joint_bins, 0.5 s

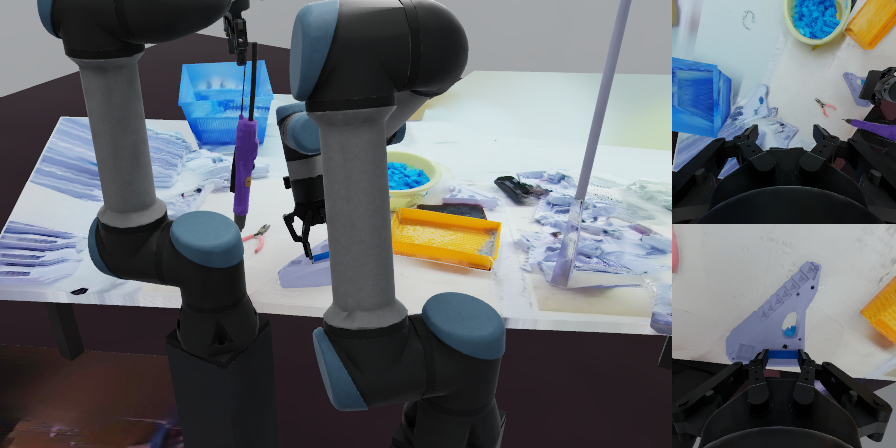R joints -137 -71 108 -107 -96 2, 261 157 65, -19 -33 -93, 68 -73 12, 47. L joints -164 -88 85 -88 -90 56, 456 498 369, 1 1 -100, -65 -76 -1, 85. Camera -682 -410 794, 74 42 -52, 49 -87 0

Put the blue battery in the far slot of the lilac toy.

128 128 128 129 128 128 35 128 128 128 128 128 128 255
